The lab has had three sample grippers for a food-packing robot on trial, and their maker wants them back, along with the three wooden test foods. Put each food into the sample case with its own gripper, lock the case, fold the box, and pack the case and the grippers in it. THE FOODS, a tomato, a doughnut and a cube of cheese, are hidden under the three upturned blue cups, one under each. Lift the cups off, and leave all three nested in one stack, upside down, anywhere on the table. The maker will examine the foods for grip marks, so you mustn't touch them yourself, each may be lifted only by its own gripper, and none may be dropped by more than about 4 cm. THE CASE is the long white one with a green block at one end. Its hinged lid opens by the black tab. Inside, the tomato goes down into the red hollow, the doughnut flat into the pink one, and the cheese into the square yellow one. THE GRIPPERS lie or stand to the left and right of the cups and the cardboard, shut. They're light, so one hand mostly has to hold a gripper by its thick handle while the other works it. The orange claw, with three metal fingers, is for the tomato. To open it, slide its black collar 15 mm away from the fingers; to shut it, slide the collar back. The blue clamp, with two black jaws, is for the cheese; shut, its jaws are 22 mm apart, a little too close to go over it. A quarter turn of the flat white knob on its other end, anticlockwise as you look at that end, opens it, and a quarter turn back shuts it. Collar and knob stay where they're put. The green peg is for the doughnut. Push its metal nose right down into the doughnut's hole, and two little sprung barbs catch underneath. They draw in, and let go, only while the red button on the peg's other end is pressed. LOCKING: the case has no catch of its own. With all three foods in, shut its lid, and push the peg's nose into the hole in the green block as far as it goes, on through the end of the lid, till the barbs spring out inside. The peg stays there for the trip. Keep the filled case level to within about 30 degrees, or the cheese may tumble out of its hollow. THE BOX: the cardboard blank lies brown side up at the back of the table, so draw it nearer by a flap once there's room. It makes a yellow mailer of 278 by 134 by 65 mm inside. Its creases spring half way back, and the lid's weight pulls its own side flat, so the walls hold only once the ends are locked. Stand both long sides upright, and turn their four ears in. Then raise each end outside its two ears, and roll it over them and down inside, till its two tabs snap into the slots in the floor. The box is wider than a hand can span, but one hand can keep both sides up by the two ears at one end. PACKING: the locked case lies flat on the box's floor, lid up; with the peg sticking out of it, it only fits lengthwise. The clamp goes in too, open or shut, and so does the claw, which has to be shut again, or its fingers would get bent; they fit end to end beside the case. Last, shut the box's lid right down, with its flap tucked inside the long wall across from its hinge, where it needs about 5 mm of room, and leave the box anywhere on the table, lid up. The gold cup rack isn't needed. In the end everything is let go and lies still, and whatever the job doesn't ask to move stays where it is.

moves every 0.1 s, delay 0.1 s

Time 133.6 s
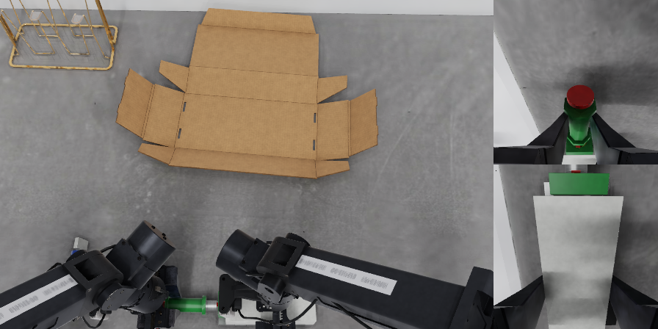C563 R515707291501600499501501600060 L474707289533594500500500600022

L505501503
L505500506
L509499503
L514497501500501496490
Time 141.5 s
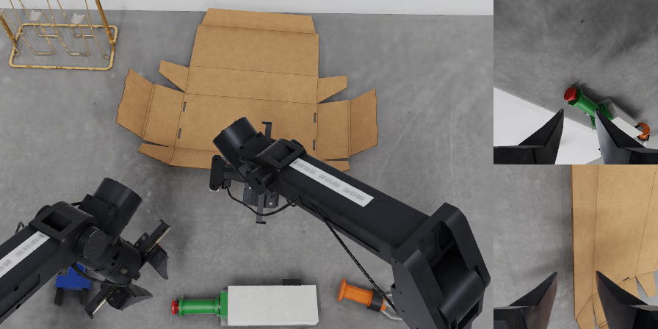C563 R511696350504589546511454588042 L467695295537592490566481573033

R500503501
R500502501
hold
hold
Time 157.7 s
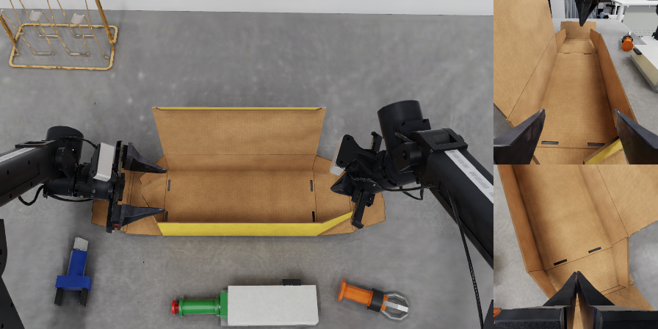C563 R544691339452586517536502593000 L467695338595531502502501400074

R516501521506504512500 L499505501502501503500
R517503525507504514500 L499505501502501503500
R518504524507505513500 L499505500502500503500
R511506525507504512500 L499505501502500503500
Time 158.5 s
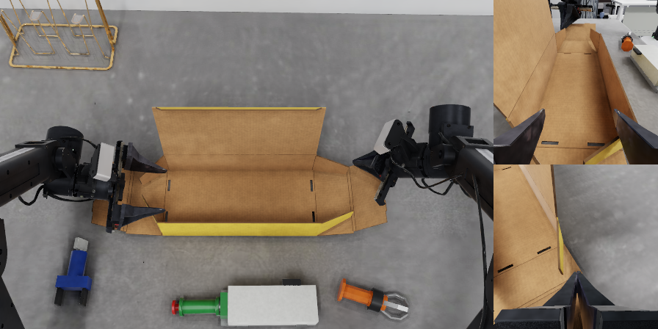C563 R553698355435569533548503588000 L467695338595531502502501400074

R483502483 L498505501502500503500
R484496478 L499505501502500503500
R481495480 L499505500501500503500
R475496485 L498505500502501503500
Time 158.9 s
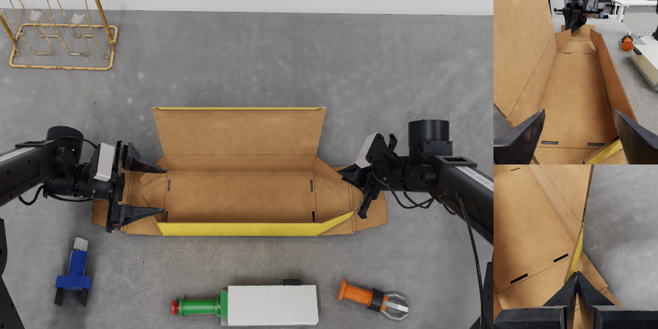C563 R546700349435568533548503588000 L467695338595531502502501400074

R472496489 L499505500502501503500
R495484485502503501500 L499505501502501503500
R521471479501507501500 L499505501502501503500
R527476476501514500500 L499505501502501503500
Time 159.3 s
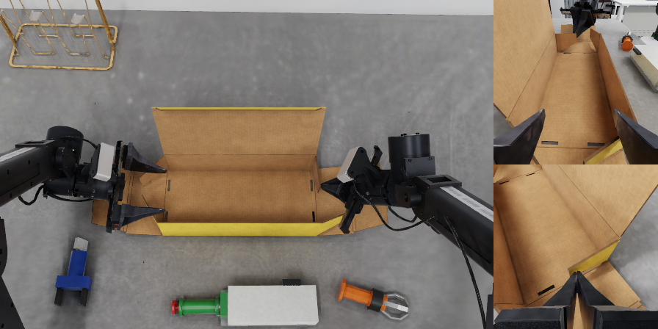C563 R540697342436568535550502587000 L467695338595531502502501400074

R517491472499517500500 L499505501502500503500
R513500473498521499500 L499505501502500503500
R514497477500523499500 L499505500502500503500
R514496478501523499500 L498505500502501503500
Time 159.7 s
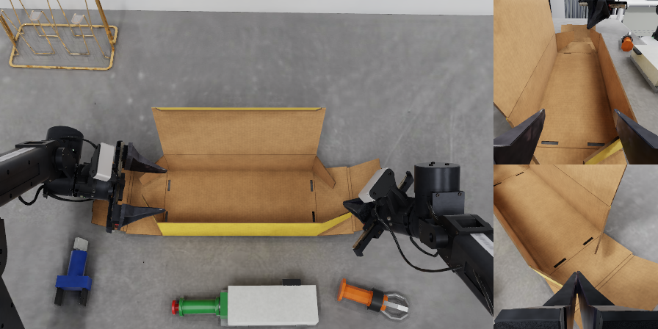C563 R548694331446570547567503574000 L467695338595531502502501400074

R514496478501523500500 L499505500502501503500
R511501483500522500500 L499505501502501503500
R508505487500522500500 L499505501502501503500
R499513503500514500500 L499505501502501503500
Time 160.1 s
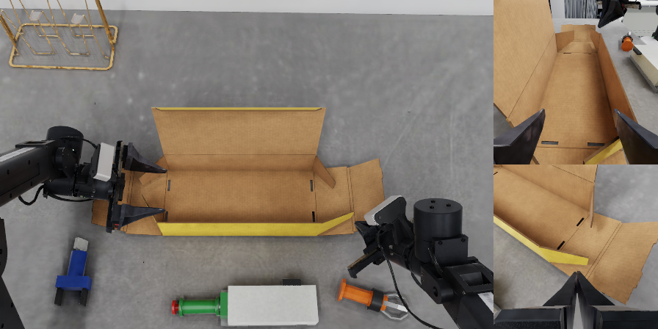C563 R552695321461571558584502554000 L467695338595531502502501400074

R492516519502508500500 L499505500502501503500
R487508529504503501500 L498505501502500503500
R486498532505502501500 L498505501502500503500
R483491532505501501500 L499505500502500503500
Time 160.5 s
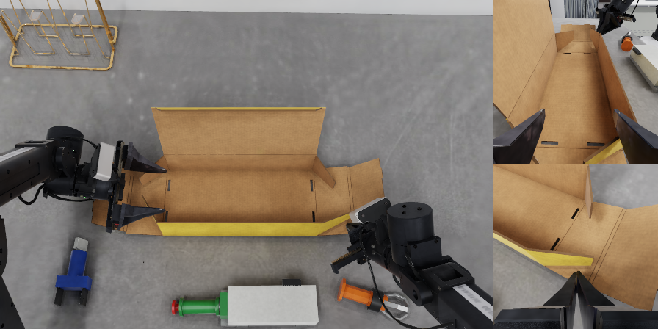C563 R549702326467574559588503547000 L467695338595531502502501400074

R480492529504501501500 L499505500502501503500
R476493523504501501500 L498505500502501503500
R473493519504501502500 L499505501502501503500
R484477510503503502514 L499505501502501503500
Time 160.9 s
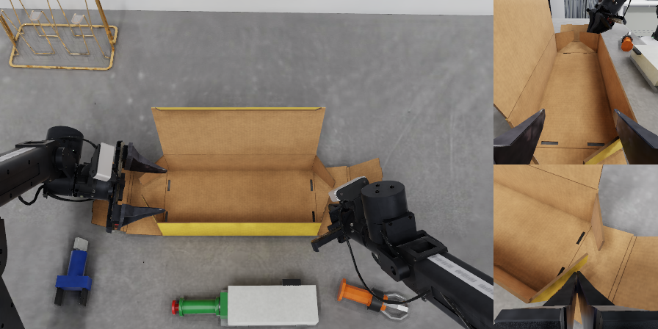C563 R541701334467573560588502547000 L467695338595531502502501400074

R496462503503505502507 L499505501502501503500
R503469501503511501515 L499505501502500503500
R504487501501515500510 L498505501502500503500
R507500503500519500523 L498505500502500503500
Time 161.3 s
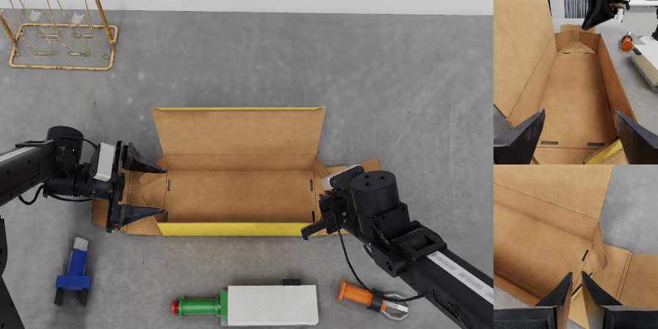C563 R538692335470571564591502540013 L467695338595531502502501400074

R506499506501520501516 L499505500502501503500
R506499507502520501524 L499505500502501503500
R505498507502520501516 L499505500502501503500
R506499507502520501524 L499505501502501503500
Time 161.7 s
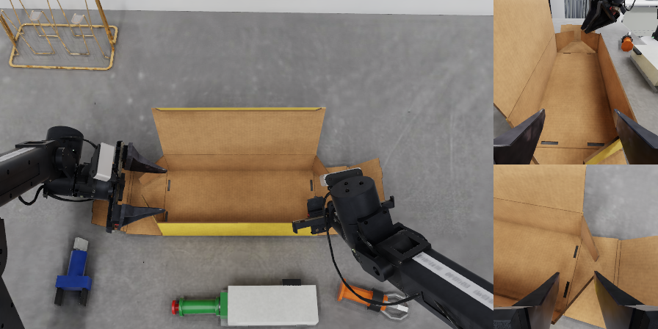C563 R539694335485572568598502519041 L467695338595531502502501400074

R506500506502520501516 L498505501502501503500
R505499505502514501509 L499505501502501503500
R503497503502508500500 L499505501502500503500
R502495503502503500500 L498505501502500503500
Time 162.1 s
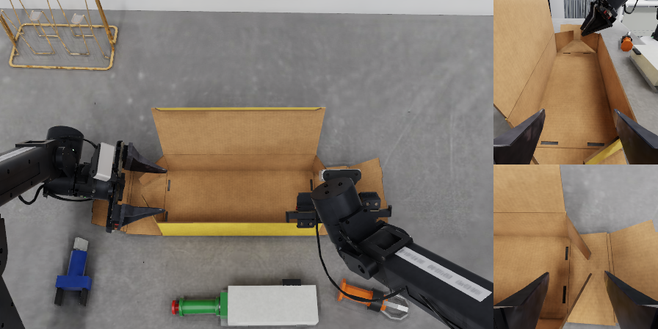C563 R540695336498572569600502501060 L467695338595531502502501400074

R502495503 L498505501502500503500
R502496503 L499505500502501503500
R501496503 L499505500502501503500
R501496503 L498505500502501503500
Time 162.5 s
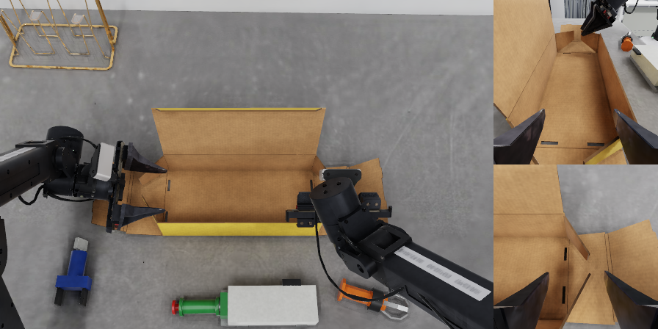C563 R541695336499572569600501500060 L467695338595531502502501400074

R500496503 L499505501502501503500
R500497502 L499505501502501503500
L498505501502500503500
L498505501502500503500
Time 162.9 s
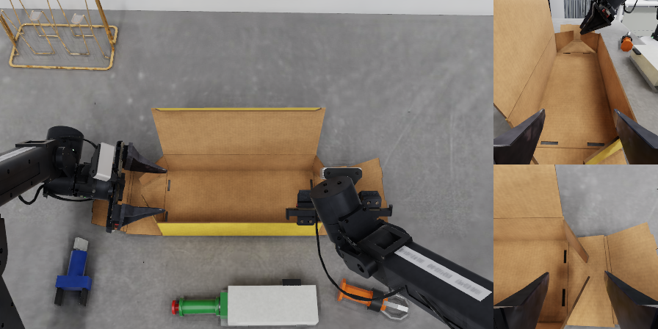C563 R541694337499571570600502499060 L467695338595531502502501400074

L499505501502500503500
L499505501502500503500
L498505501502501503500
L498505500502501503500
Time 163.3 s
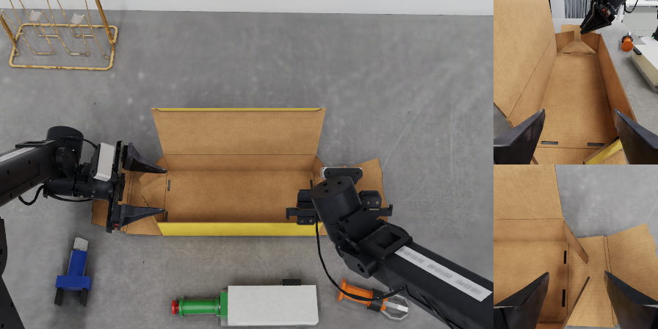C563 R541694337499571570600502499060 L467695338595531502502501400074

L499505500502501503500
L499505501502500503500
L498505501502500503500
L498505501502500503500
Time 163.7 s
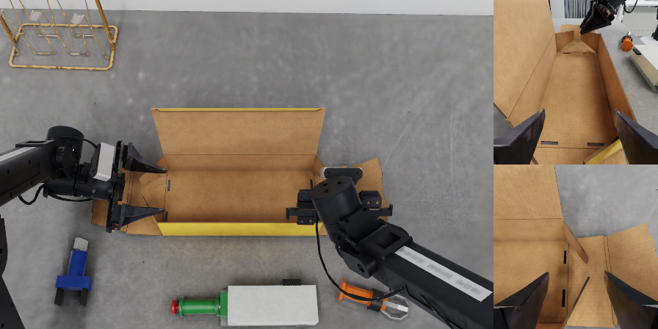C563 R541694337499571570600502499060 L467695338595531502502501400074

L499505500502501503500
L499505500502501503500
R500510510 L498505500502501503500
R500521521 L498505501502501503500
R499527527 L499505501502501503500
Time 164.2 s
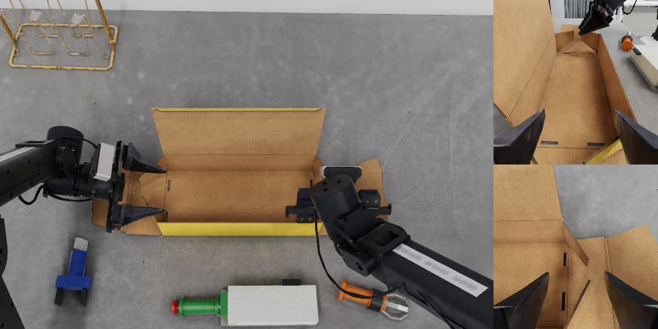C563 R541696339500571570600501498060 L467695338595531502502501400074

R496526528 L499505501502500503500
R492516518501498501481 L498505501502500503500
R490507507501498501481 L498505500502500503500
R489502501500499501467 L498505500502500503500
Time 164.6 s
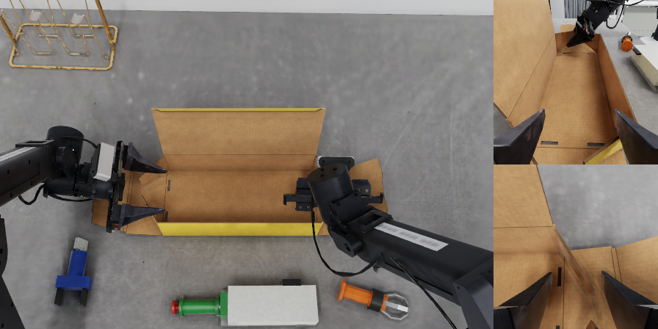C563 R541704347501571570600501497054 L467695338595531502502501400074

R490503500500499501477 L499505500502501503500
R491505498499500500466 L499505501502501503500
R488505497499499501477 L499505501502501503500
R491504498499499501490 L499505501502501503500
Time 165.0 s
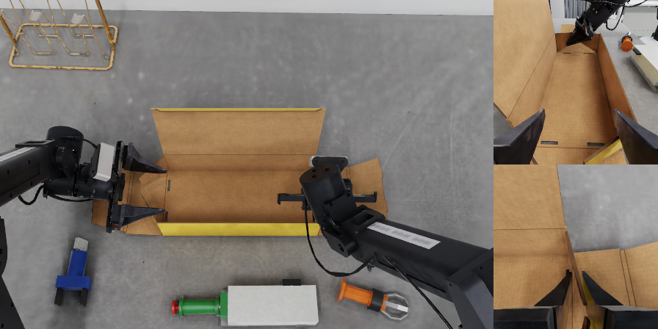C563 R539704348501570572600501498010 L467695338595531502502501400074

R497503499 L498505500502500503500
R498504500 L498505501502500503500
R498506500 L498505500502500503500
R498505500 L502502500502501503500
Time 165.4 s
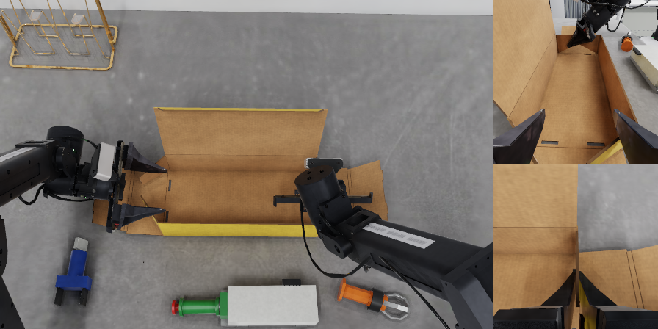C563 R537705347500570571600501499003 L467695338595530502502501400074

R498503500 L506498500501501503500
R498503500 L509494500501500503500
R498503499 L511490500
R498503499 L507475501
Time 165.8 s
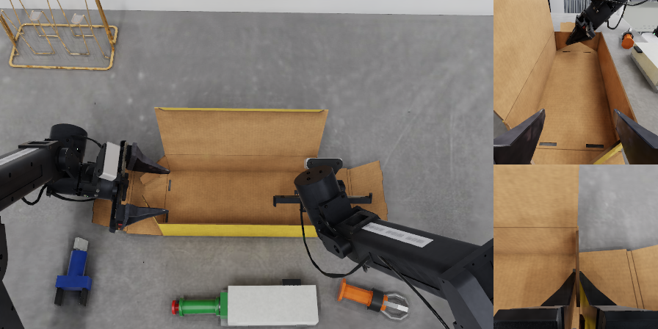C563 R537705347500570571600501499002 L468695338594534502502500400074

R498503499 L504460502503501497500
R498502499 L504460502503501494500
R498502499 L489471500502499495473
R498502499 L474481499501497497473
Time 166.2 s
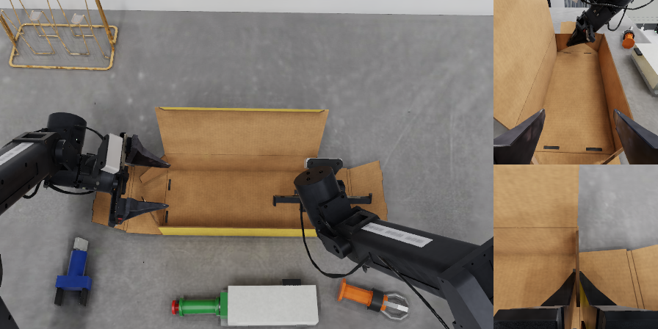C563 R537705348500570571600501498002 L468690338591541502502501400069

R499502499 L467481500502496499483
R499502499 L468482500503497499468
R499502499 L468484500504497500470
R500502499 L466486501503496500482
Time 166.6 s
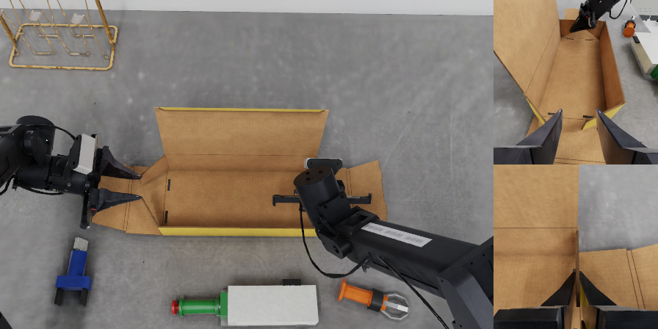C563 R536705348500570572600502498002 L455689337588548505507499400028

R500502499 L481486502503497497500
R500502499 L481487503504497497487
R500502499 L476488504504497498487
R500502499 L469490505504495499494
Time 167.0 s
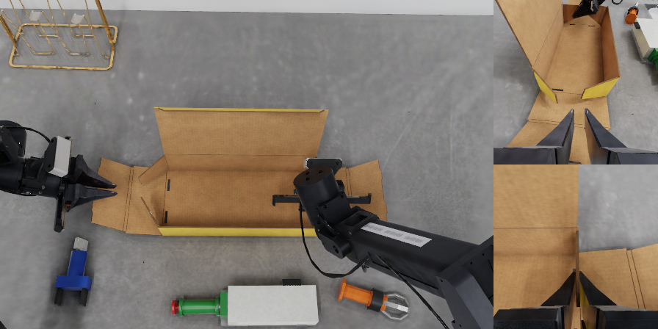C563 R536705348500570572600502498002 L444690336584553508510499400006

L481488504504496497500
R500501498 L486489505504497497496
R500501498 L487489506504497496500
L487490506504497496500
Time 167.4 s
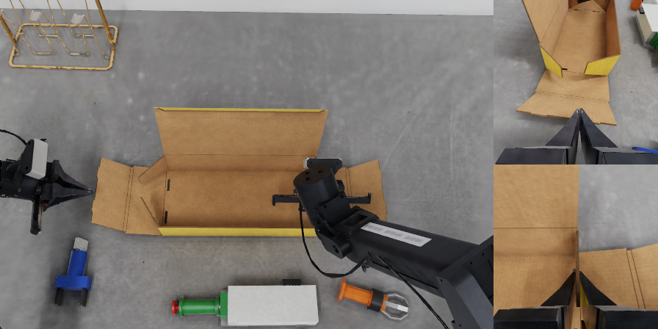C563 R536705348500570572600502498002 L434692335581558510513499401000

L490489506505497496500
L494488507505497496500
L495487508505497495500
L496487508505497495500
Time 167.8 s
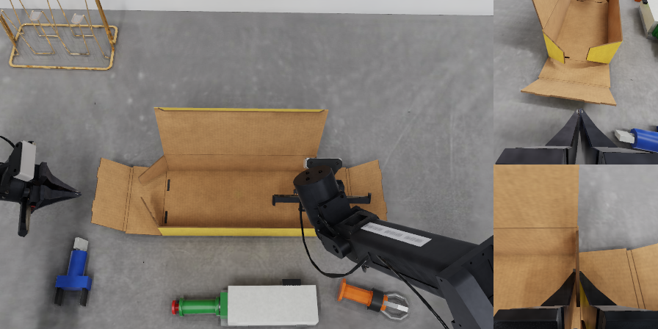C563 R536705348500570572600502498002 L429693335579560511514499401000

L497487507505497495500
L497487508505497495500
L497487508505497495500
L500487508505498494500
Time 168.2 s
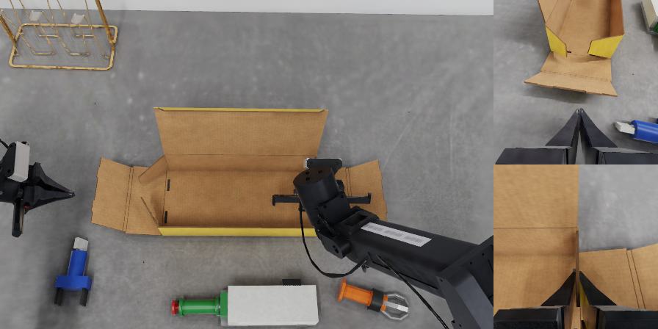C563 R536705348500570572600502498002 L426694335578561512515500401000

L503486508504498494500
L505486508504498494500
L505485508505498494500
L505485507505498494500
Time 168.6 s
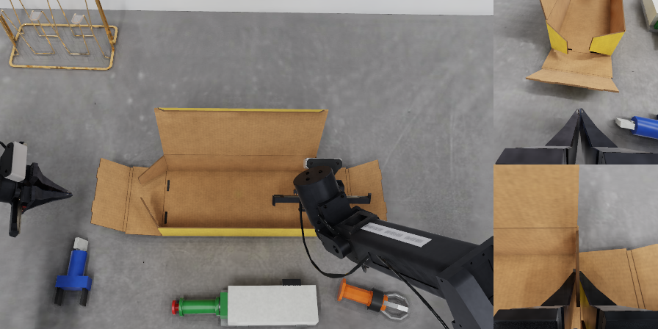C563 R536705348500570572600502498002 L425694335578562511515499401000

L505485508505498494500
L505487507505497494500
L504490505504498495500
L502494503502499497500
